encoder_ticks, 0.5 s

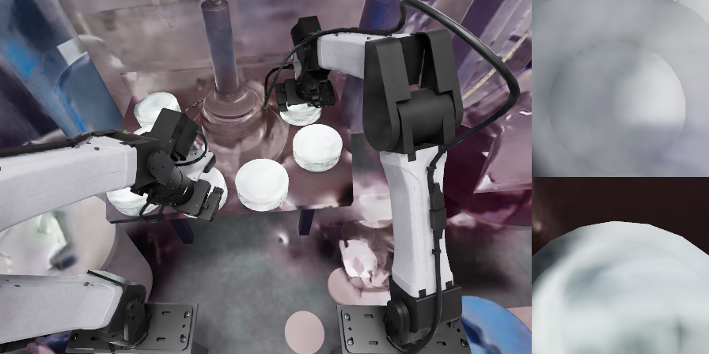R joints 16 132 107 -40 2 5, 524 -83 40, 41 9 -91, 18 -98 -1, 94. L joints -18 73 36 -36 0 -1, 231 154 29, 27 -9 -96, -31 -95 0, 94. Camera -82 -9 561, 58 2 -81, 2 -100 -2
2230,3545,3260,1594,2066,2104,94,1840,2884,2452,1643,2044,2040,94

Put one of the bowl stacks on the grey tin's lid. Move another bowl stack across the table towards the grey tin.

2224,3627,3388,1532,2068,2094,87,1843,2964,2521,1684,2046,2043,87
